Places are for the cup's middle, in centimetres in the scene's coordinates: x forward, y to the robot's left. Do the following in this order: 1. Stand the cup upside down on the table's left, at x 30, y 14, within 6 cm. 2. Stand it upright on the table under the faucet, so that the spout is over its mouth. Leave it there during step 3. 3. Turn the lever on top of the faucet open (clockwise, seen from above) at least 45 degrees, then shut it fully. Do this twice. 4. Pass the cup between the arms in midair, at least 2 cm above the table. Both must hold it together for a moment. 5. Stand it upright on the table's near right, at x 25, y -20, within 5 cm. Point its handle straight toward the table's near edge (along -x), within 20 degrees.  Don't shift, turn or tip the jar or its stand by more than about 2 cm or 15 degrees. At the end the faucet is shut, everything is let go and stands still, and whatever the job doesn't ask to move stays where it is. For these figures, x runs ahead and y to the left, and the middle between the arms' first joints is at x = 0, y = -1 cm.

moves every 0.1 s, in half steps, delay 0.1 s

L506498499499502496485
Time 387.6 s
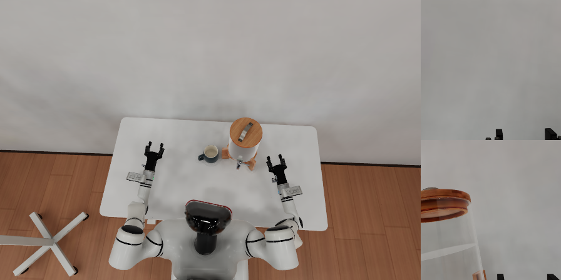C566 R575796358480489597596520522059e569760265 L424794377519484597596484479060e419760277

L511496496498506492485
L523492493499512484490
L529490490497516478500
L540490488496520480500
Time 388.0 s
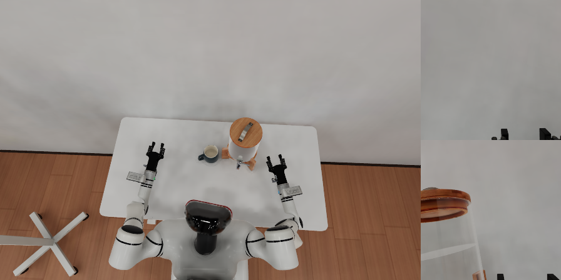C566 R575796358480489597596520522059e569760265 L428793376523483596593475473046e417759277

L546492486494524483500
L541500490490524502500e420472490
L531510493488524521500e404460489
L525514495485526528500
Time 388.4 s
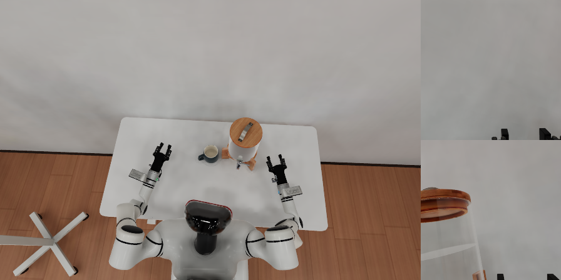C566 R575796358480489597596520522059e569760265 L438793374538487591586468460046e408756277

L522516497486522530500
L526514497488522529500
L528512498488524529500
L528512498488524529500
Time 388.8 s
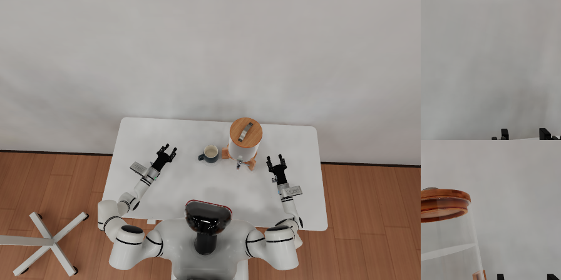C566 R575796358480489597596520522059e569760265 L445797372554505584583480448045e394746278

L529510500487524527500e466452515
L531512500487524527500e473456518
L530516496488524531500
L532514497488524529500
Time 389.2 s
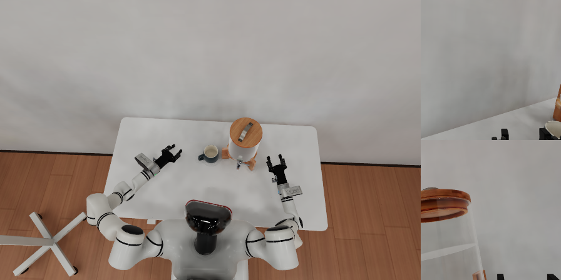C566 R575796358480489597596520522059e569760265 L452800371565525572576489435045e388736283

L531510500489524527500
L533510501490524529500
L535508501490524529500
L535506503490524529500e523448550
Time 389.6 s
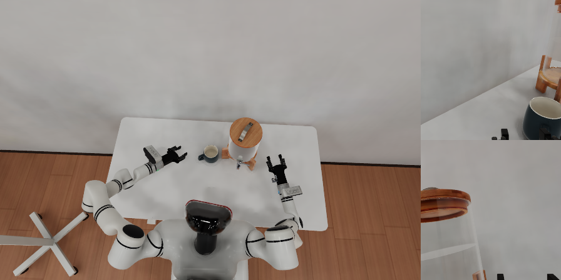C566 R575796358480489597596520522059e569760265 L458804370569542559566495425045e388726292

L535506503490526529500e533452550
L535510501492528528500
L533508503494526528500
L528498506497516515500
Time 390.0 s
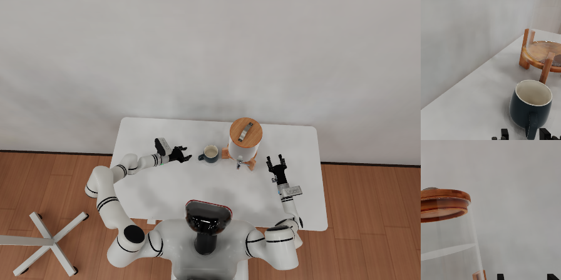C566 R575796358480489597596520522059e569760265 L465807369567563540552499415045e395715304

L525502501499516513500
L518510496493514516500
L524504497495516515500
L520504498497514513500
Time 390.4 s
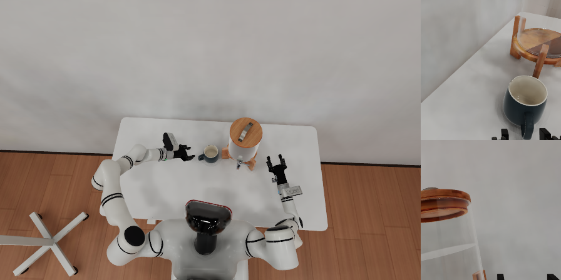C566 R575796358480489597596520522059e569760265 L469808369563571530544500410045e402712309

L518504498496510511500
L518504496498510509500
L518504496498512509500
L516506497496510509500
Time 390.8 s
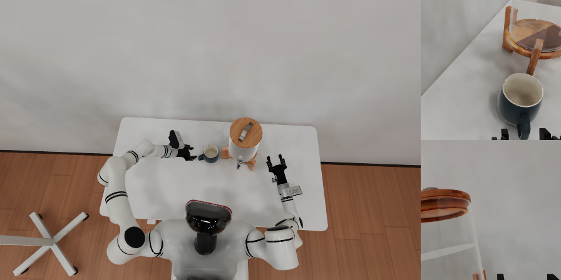C566 R575796358480489597596520522059e569760265 L472809369559577524537500407045e407711312

L512502500497506505500
L506500499
hold
hold
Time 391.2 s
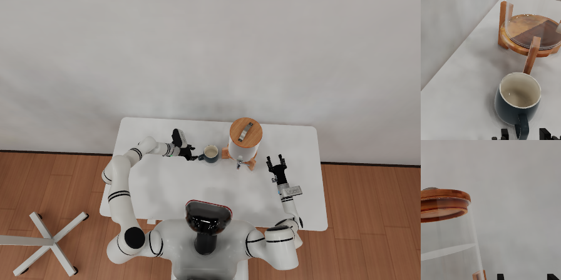C566 R575796358480489597596520522059e569760265 L474810369558579521534500406045e410711313

hold
L510508498
L520516496
L527526494
L528530496
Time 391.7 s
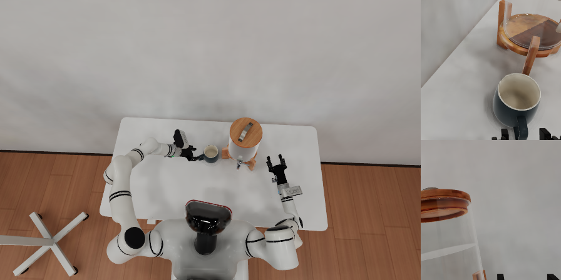C566 R575796358480489597596520522059e569760265 L475811368558579521534500406045e411712313

L524528497500502500500e513538495
L520524498e509538494
L507520494
L507514494
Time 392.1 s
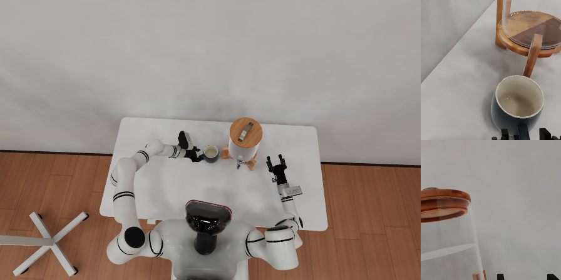C566 R575796358480489597596520522059e569760265 L480816368558579521533500406045e414719313

L508512500
L511514502
L510514500e507526492
L510512500e504528491
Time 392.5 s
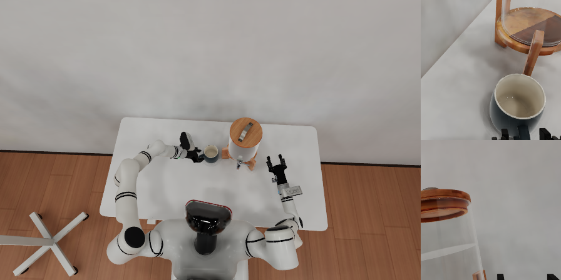C566 R575796358480489597596520522059e569760265 L482818369558579521534500406045e416721313

L503520495
L505512495
L504504497
hold
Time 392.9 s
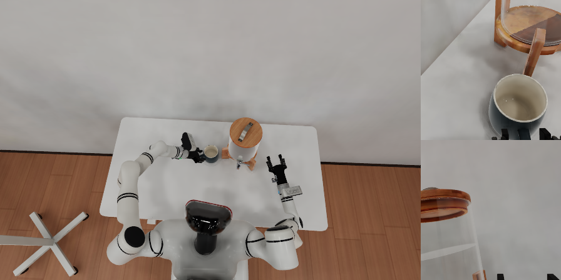C566 R575796358480489597596520522059e569760265 L483821369558579520533500406045e418725312

hold
hold
hold
R500500500500500500485 L502504500500500500460
R500500500500500500485 L504506501500500500460
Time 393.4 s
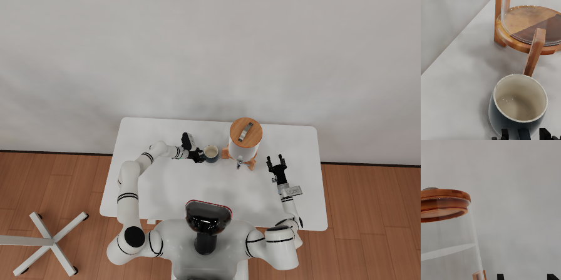C566 R575796358480489597596520522059e569760265 L483821369558579520533500406045e418725312

R500500500500500500490 L504504501500500500468
L502502500500500500487
R497498495498498500500 L500502500500500500487
R494496489498496500500 L500502500500500500487
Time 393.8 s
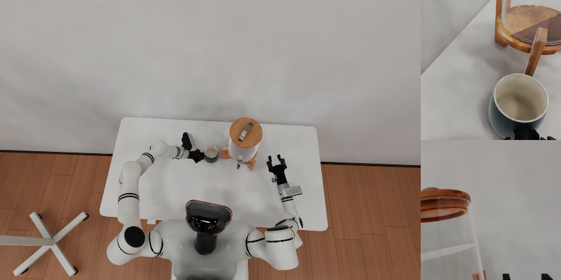C566 R575796358480489597596520522045e569760265 L484821369558579521534500406015e418726312

R482496473494492501500
R476494464488486502500
R469490449486484503500 L493490495
R462490443485480505500 L486478493e466488495
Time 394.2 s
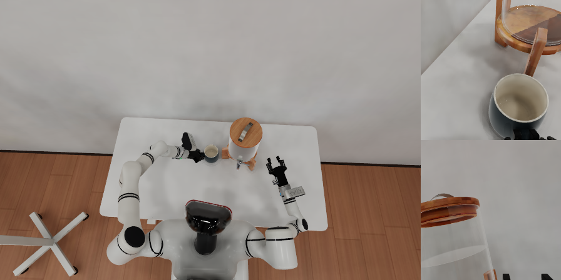C566 R573793355474492596594522528045e562763258 L484821369558579521534500406015e419726312

R462488443485480505500 L471456490499498496490e441474490
R467488448485482505500 L459442490499496494490
R473492461489486504500 L462448494499494496490
R469492459487486505500e499496457 L480462492495486487490
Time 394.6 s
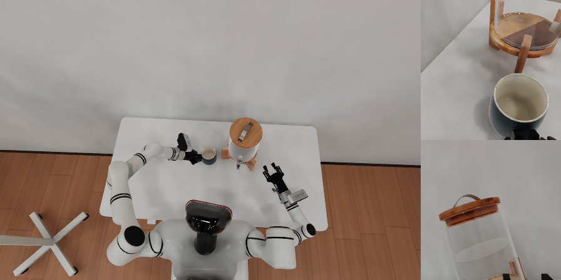C566 R565790343459501591587530538045e556764249 L479814364560578519534497406015e408721310

R462488453483482508500e502494451 L494474479487480476490
R469488447484484510500 L495482468482476471490
R463490448484482510500 L498484470484476471490
R455492452482482512500 L500484469484476471490
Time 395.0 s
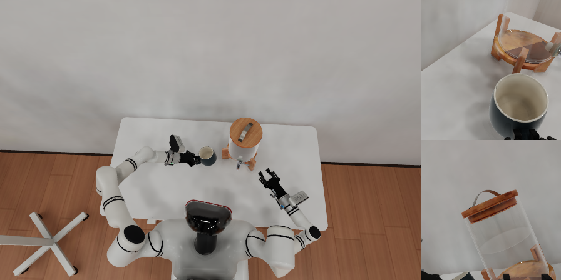C566 R557787334448507585579541545045e556763242 L479809359569569521544482412015e399722304

R456492456482482512500e510490461 L498484470484478471490
R455494458482482514500e512488459 L497482468484478471490
R463494461480486514500 L501482465481476469490
R460496463480488514500 L503482465481478469490
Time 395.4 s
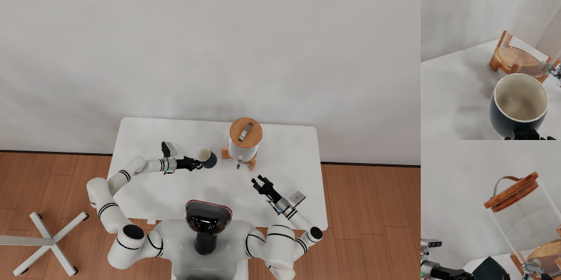C566 R547785326436512576568555548045e557762236 L479806353579556525551463423015e391729294

R454498465482486514500 L501484467482478471490
R453500469481486516500e510488471 L505482464481478469490
R451500471481488518500e514486469 L507480464483478469490
R460502474481492516500 L505480464483478469490
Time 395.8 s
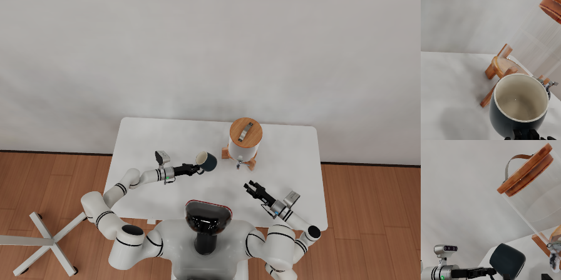C566 R537784319427513567555569546045e558760232 L479804346584544532553444437015e387736282

R458504476481492516500 L507480464481480469490
R453504481481492518500 L505480466481480469490
R451506482479492519500e510490481 L505478466483478469490
R452506483481492518500e516488478 L507478464483478467490
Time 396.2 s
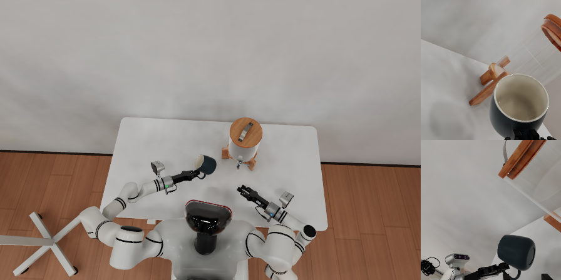C566 R527785315421512560542582538045e557759229 L479801339586531540549426453015e387743269

R463508487481496518500 L507476464483478467490
R457510491480496521500 L507474466483478467490
R453510491480496521500e505496495 L505474466483478469490
R452510494480496521500e511494492 L505476466485478468490
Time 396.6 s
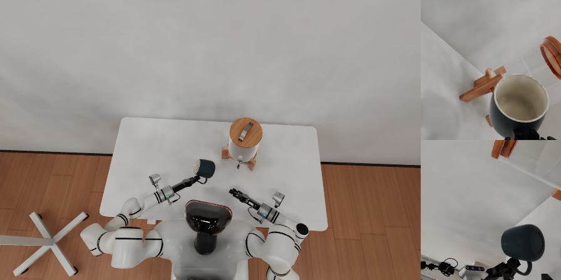C566 R517786312417509555528592528045e558758227 L480799332584519551538412470015e390748254

R460512496479498519500 L503474467485478468490
R458514496479498519500 L504474469485478466490
R453512498480498521500 L504474469485478466490
R449512500480498521500e507500505 L503476467485478468490
